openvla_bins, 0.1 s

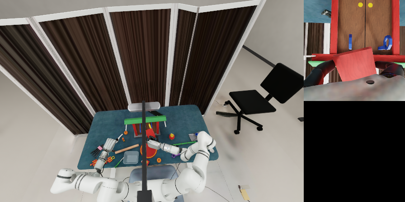R -1 312 1036, -9 -40 91, -99 12 -4, 69, tips 0 89 126, -9 146 139, -14 82 80, -29 82 69, -48 84 66. L -328 405 1073, 30 46 84, 17 -89 43, 79, tips -2 78 128, 11 147 140, 14 82 76, 29 81 63, 47 85 58. Camera 1255, -4 -69 -73

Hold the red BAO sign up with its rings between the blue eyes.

115 131 128 127 126 123 65 128 128 128 128 128 128 128 128 128 128 128 128 128 128 128 130 124 121 130 130 137 227 128 128 128 128 128 128 128 128 128 128 128 128 128 128 128
